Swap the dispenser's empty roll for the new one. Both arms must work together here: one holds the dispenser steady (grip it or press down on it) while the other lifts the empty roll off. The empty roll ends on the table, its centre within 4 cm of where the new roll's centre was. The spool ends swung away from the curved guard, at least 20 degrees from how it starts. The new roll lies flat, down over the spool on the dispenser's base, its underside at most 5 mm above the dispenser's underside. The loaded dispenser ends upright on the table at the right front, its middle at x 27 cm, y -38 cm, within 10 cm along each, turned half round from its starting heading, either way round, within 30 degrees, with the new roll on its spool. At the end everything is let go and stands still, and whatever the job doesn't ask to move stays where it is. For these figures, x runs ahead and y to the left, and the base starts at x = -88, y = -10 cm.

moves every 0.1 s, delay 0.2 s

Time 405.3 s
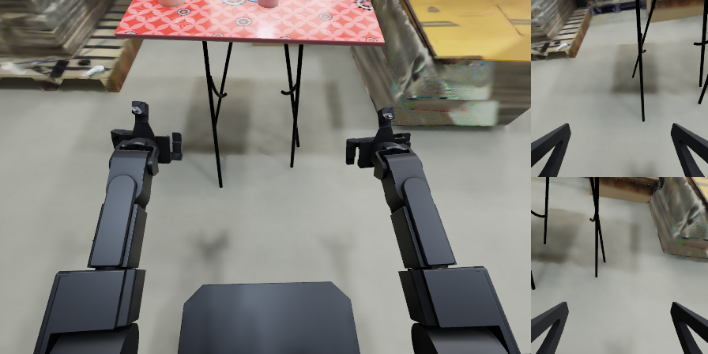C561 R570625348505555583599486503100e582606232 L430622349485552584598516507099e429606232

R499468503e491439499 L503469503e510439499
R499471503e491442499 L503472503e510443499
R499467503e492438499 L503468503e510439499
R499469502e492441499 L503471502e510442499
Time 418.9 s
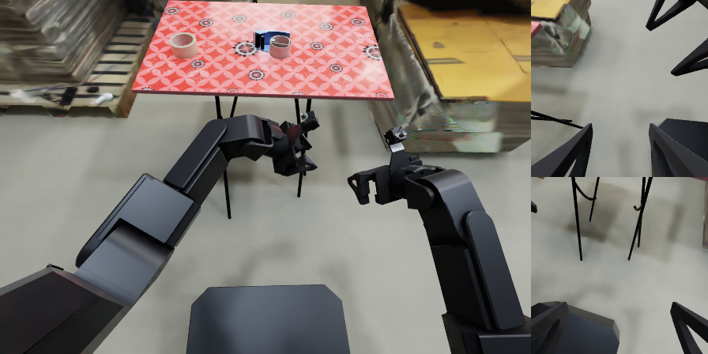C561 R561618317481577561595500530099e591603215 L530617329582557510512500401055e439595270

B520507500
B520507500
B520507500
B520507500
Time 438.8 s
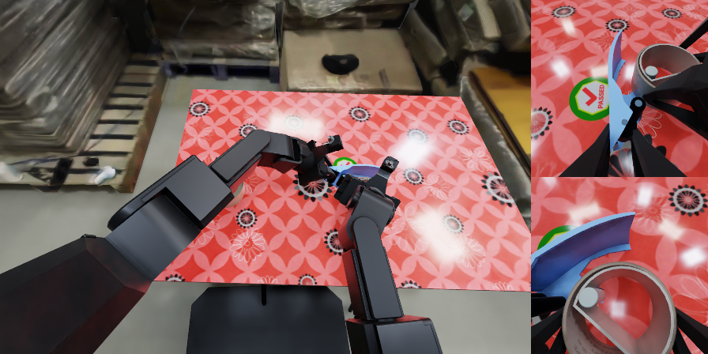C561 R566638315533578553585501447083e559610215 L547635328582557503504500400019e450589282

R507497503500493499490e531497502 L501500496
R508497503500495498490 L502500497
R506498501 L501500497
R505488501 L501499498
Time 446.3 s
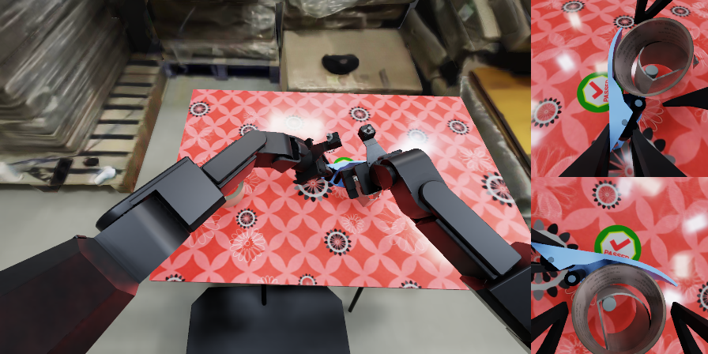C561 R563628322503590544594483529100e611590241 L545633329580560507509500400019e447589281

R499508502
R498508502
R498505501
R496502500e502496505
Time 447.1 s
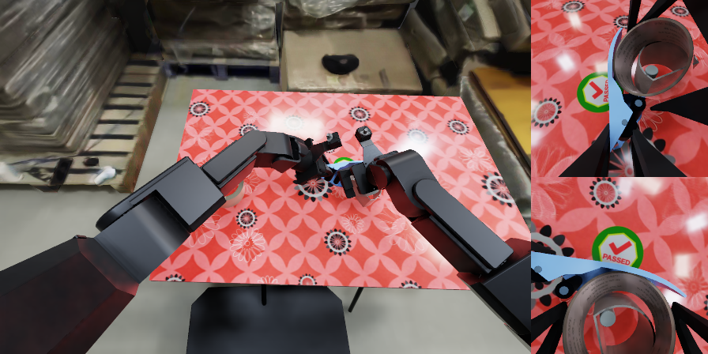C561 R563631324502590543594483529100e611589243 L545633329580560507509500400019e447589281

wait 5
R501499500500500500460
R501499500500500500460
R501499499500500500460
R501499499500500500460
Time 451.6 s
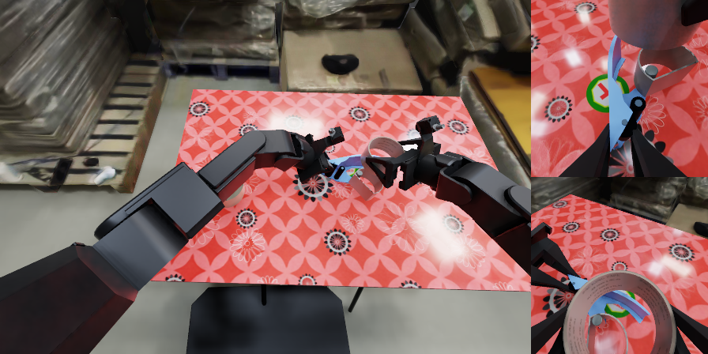C561 R570610331449550570582502558082e630572231 L543630330577561519523501403019e445593275

R535504522498491497490 L483494494501483498490
R530505518498495497490 L483493495501483498490
R517504509 L483494495501482498490
R512504506 L483496494501482499490
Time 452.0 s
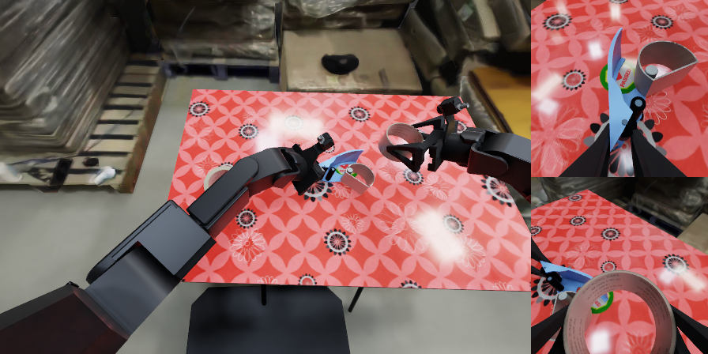C561 R580609338438551559569501572082e634564239 L537630328570561538548500412019e443601261

R506503502 L486496493500482498490
R506502502 L490494493500483498490
R506502502 L494492494501483497490
R506502502 L495491495501482497490
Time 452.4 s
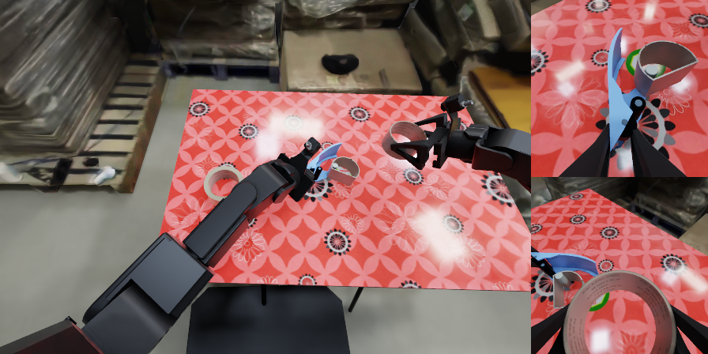C561 R582610339438552559569501572082e634563241 L528632327555562556570502429019e444606248

R505500503 L493493495500482497490
R502499502 L493494495500483497490
L493495497500482498490e516503484
L493496497500482498490e516501488
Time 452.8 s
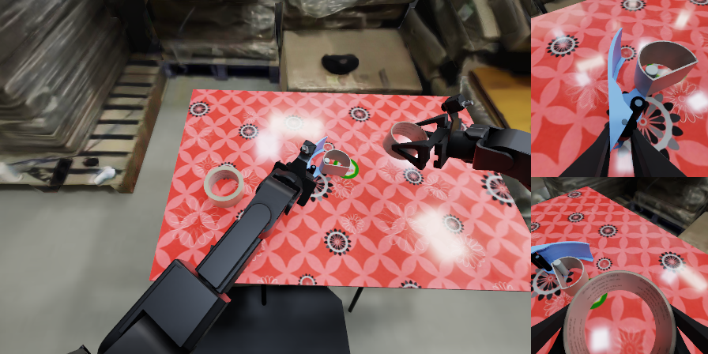C561 R583610339439553559570501572082e634563241 L525631327539561569586502449019e451609239

L497496496501484500490
L501500493499484498490
L502504494498484498490
L496507497498483500490e519498500
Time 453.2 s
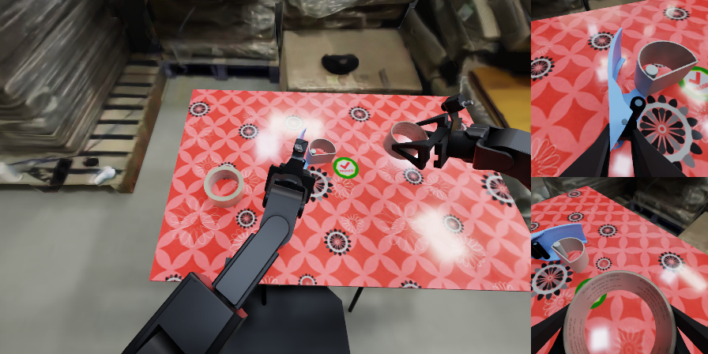C561 R583610339439553559570500572082e634563242 L521628328520559579597501475019e459609235

L493510498498482500490e516497506
L499508499499485501490
L503503503500486501490
L505500504500487499490e519494515
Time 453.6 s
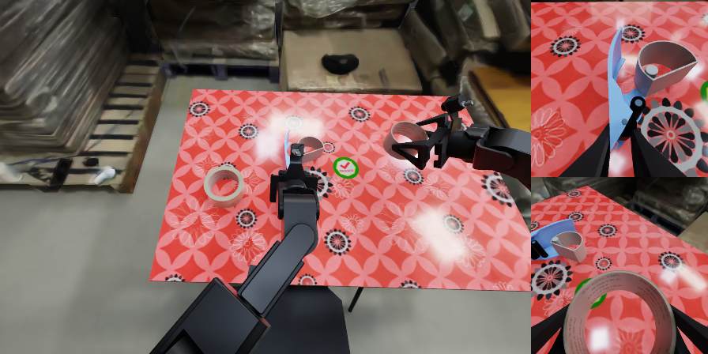C561 R583610339439553559570500572082e634563242 L516632326497560580600501502019e468609234

L499506504499492500490e501496519
L500506506501501503490
L496509502501501503490
L494511501
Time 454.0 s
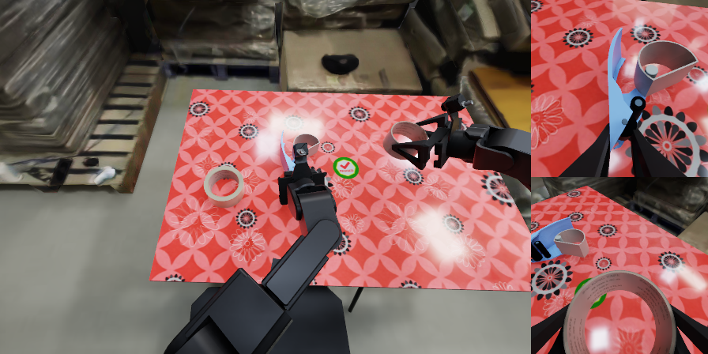C561 R583610339439553559570500572082e634563242 L519632327489560579599498515019e473607238

L495509501e486499516
L494506501e486499516
L494502504501502504490
L496503500
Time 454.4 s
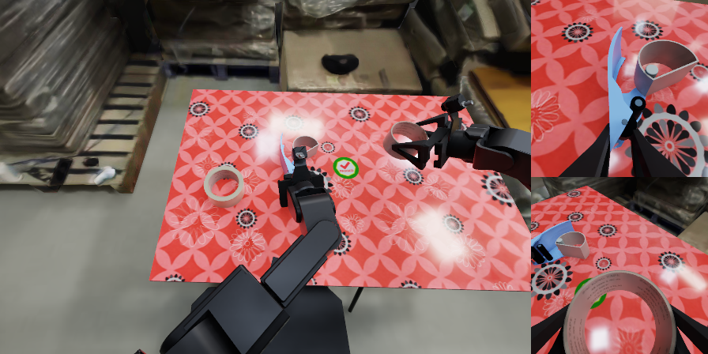C561 R583610339439553559570500572082e634563242 L518634328489560579599499515019e472607240

L497502500
L497502500
L497502500
L498502500
L498501500
L497501501
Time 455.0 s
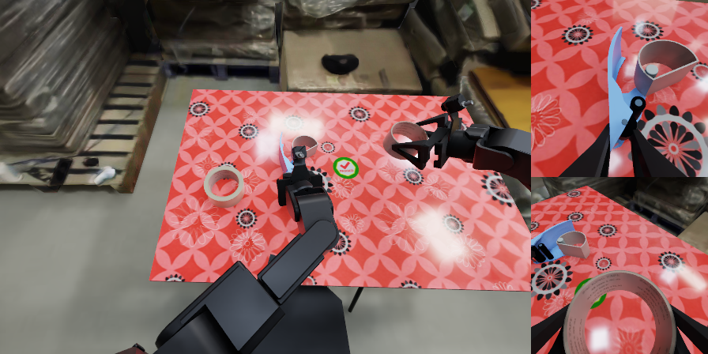C561 R583610339439553559570500572082e634563242 L518634328488560579599499515019e470607241

L498501501
L498501500
hold
L499501500500500500533
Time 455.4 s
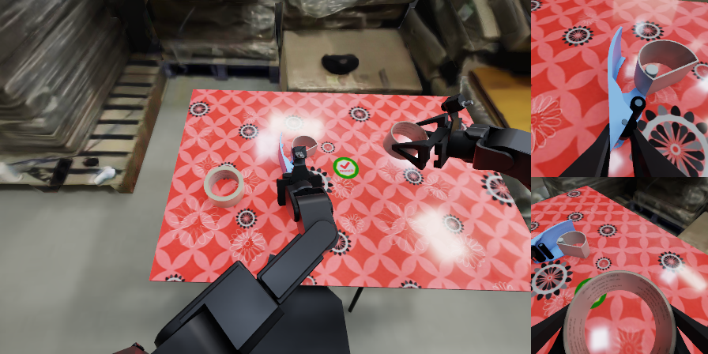C561 R583610339439553559570500572082e634563242 L518634328488560579599500515019e470607242

L499501500500500500533
L499500500500500500527
L501498500500500499507
L501497500
L501497500
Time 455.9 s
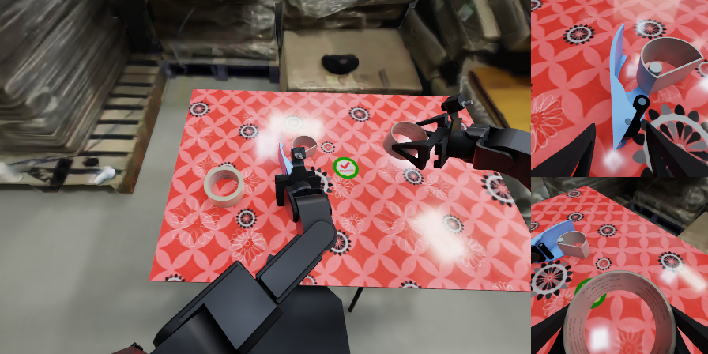C561 R583610339439553559570500572082e634563242 L517635328488560579599501515049e469607242

L501497500
L502488495
L503479491
L500463486503501499495
L495457480502501499495e480500506
L488469481496506498500e466500512
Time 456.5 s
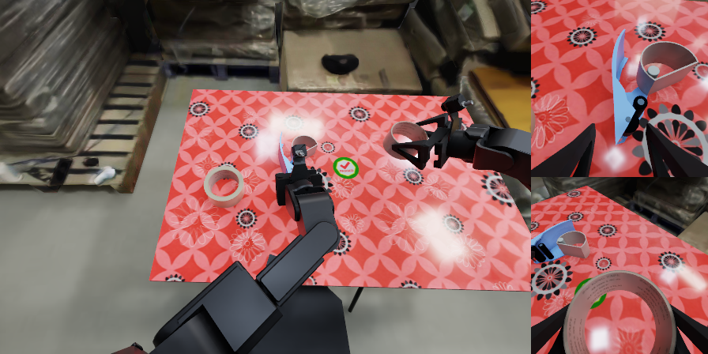C561 R583610339439553559570500572082e634563242 L517628326487560579599502515048e467607242

L486478491493513500500
L474479502493511500500
L472482503492511500500
L469487502491510500500
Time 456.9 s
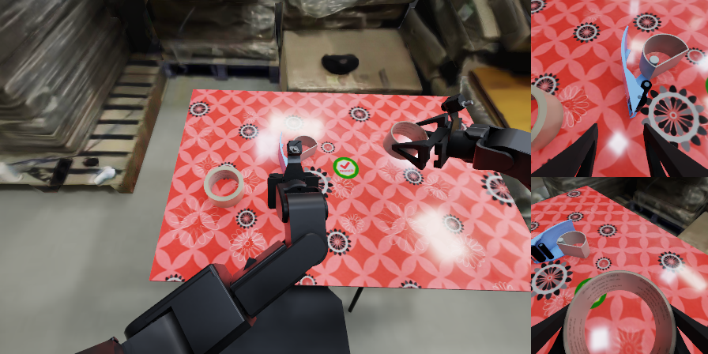C561 R583610339439553559570500572082e634563242 L511623318496571570600504502045e454607246

L465487504492509500500
L466488504492510500500
L469487504494508500500
L477487505497505500500
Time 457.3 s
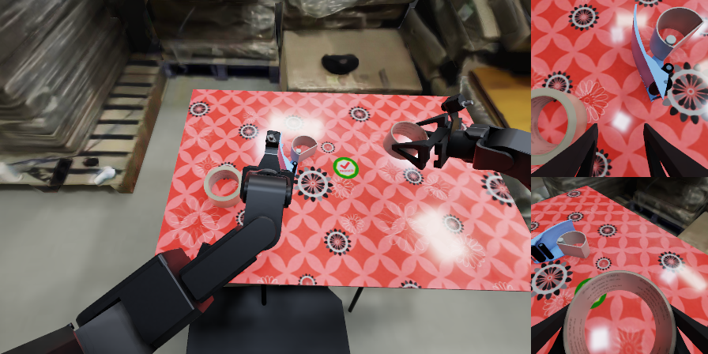C561 R583610339439553559570500572082e634563242 L500623317507583555599503484045e438604250

L484490503497505499500
L486492502496505499500
L483491505498503501500
L487491505499502500500
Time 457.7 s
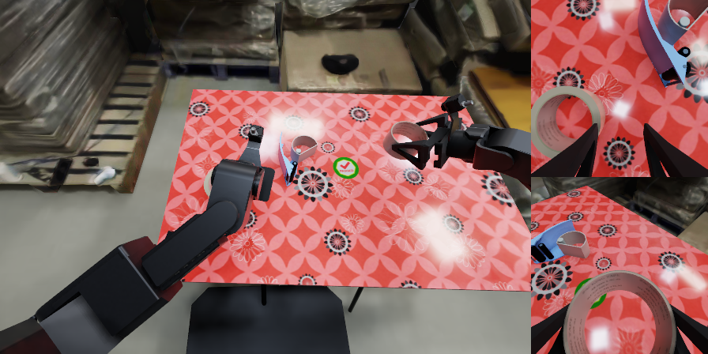C561 R583610339439553559570500572082e634563242 L492622316511588546597501475045e427601252

L491492503498502499500
L493493503
L493492505501501500500
L493493502500503500500e486488511
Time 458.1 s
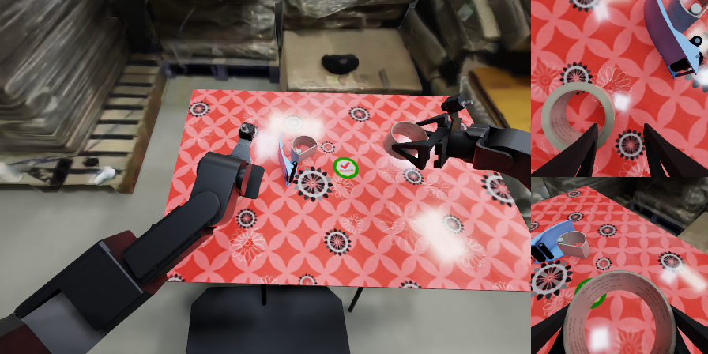C561 R583610339439553559570500572082e634563242 L488621316512590543596500472045e422598254

L490493503499502500500e482485514
L491492504500503502500
L500494500
L503496498
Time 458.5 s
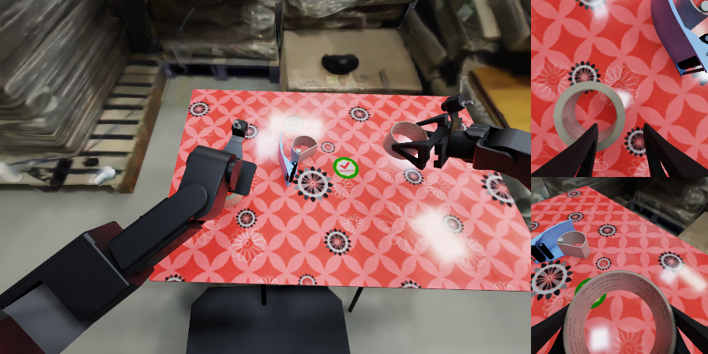C561 R583610339439553559570500572082e634563242 L485620318512591540595500470045e418595256

L503496498
L503496499
L503496499
L502496499
L502496500
L501497500
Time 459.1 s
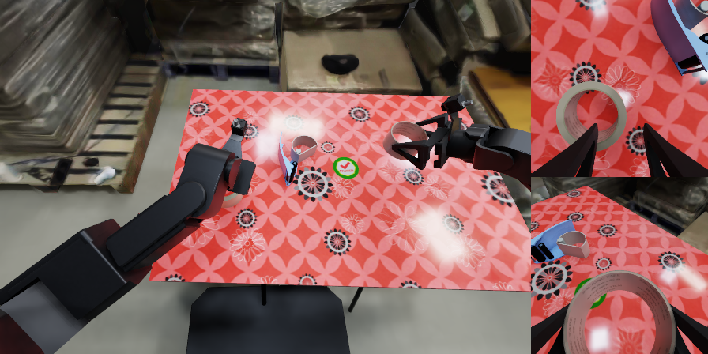C561 R583610339439553559570500572082e634563242 L485620317513591540595500469045e417595257

hold
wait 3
L500511501
L500522502
L498523499
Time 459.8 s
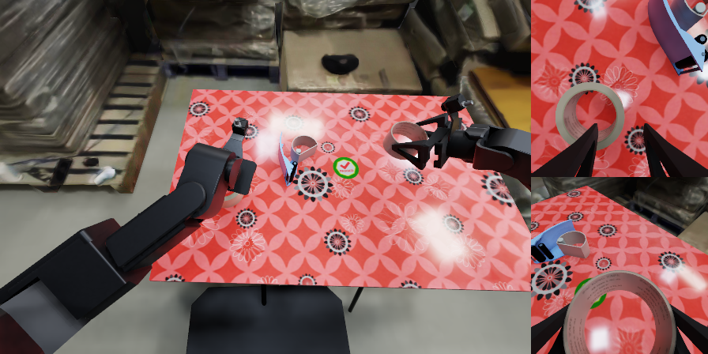C561 R583610339439553559570500572082e634563242 L486619318514589542595500468045e417595257

L497527495496499501500
L499527494497499500500e498500496
L497529492496499501500e498499497
L495523494497500503500
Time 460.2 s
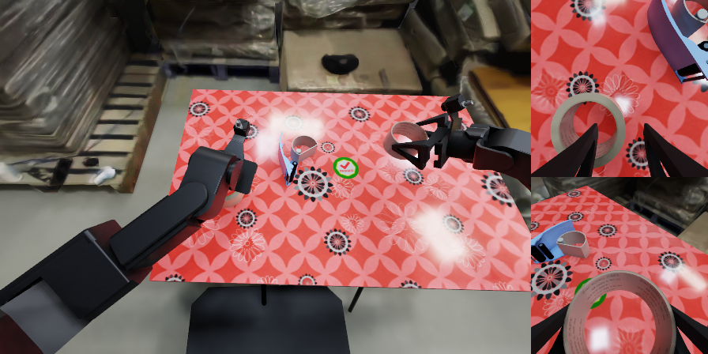C561 R583610339439553559570500572082e634563242 L487625319516589543595498468045e417595257

L494518498497498502500
L497517496498499501500
L498518495497499501500
L498519493496499501500
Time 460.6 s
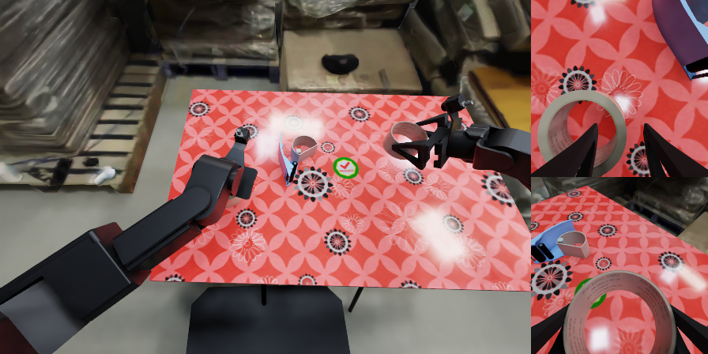C561 R583610339439553559570500572082e634563242 L486629320515589544595500468045e417595256

L499519493497499501500
L499519492497499501500
L500516492496500501500e500500498
L500513492496500501500e500499500
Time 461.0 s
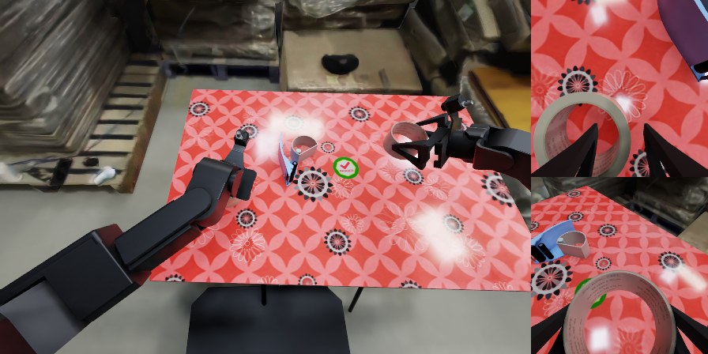C561 R583610339439553559570500572082e634563242 L486632320514589544595501468045e417595256

L499508496
L496506499
L496506500
L496506500
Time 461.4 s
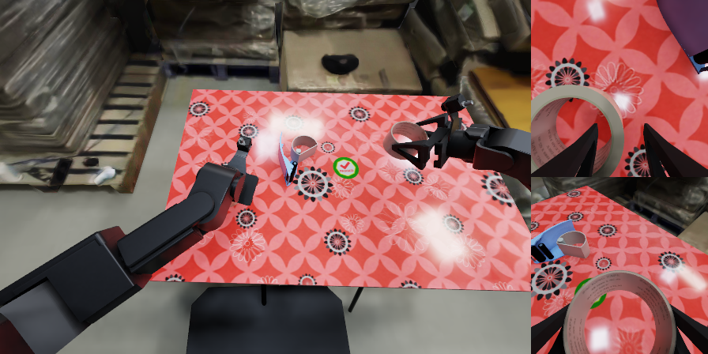C561 R583610339439553559570500572082e634563242 L487634318515590541594499467045e417595256

L497504499499499500460
L498502499499499500460
L498501499500499500471
L499500500500500500488
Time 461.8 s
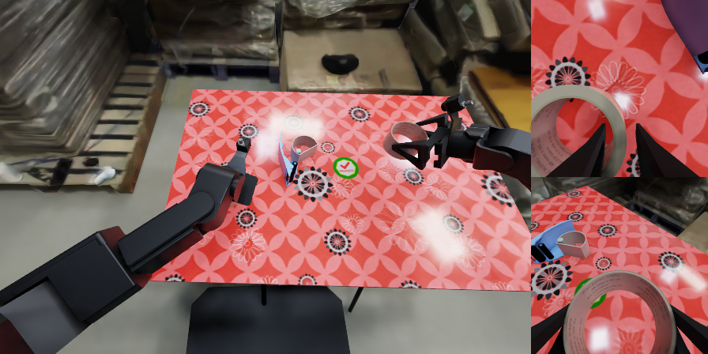C561 R583610339439553559570500572082e634563242 L486635318514590541595500468014e417595256

L499501499500500500488
L499501499500499500488
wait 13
L503489500
L506477501
L515457506
L524439514504502498490
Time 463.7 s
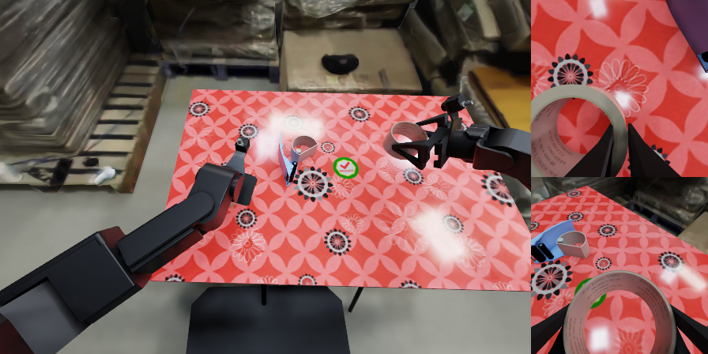C561 R583610339439553559570500572082e634563242 L485635317511592538595501470014e417594258

L539435521507508494490
L549444520508513492490e518482544
L545463515506516493490e512480538
L541472516507520495490
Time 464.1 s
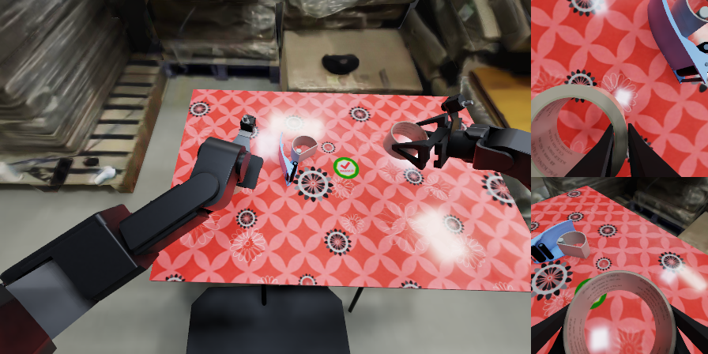C561 R583610339439553559570500572082e634563242 L493619321515591537594499465014e420591266

L539481517506519495490
L541487518505517495490
L528489514504510497490
L529489515504511497490e512485523
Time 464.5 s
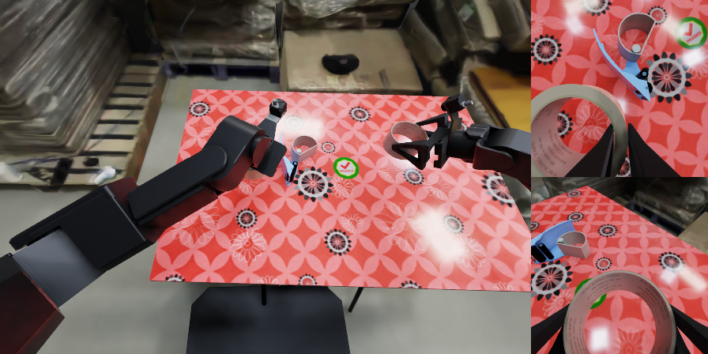C561 R583610339439553559570500572082e634563242 L507614327532587537581495441014e423586276

L537489515505517496490e513482526
L527488516505512498490
L529488515504511497490
L534490513504514496490
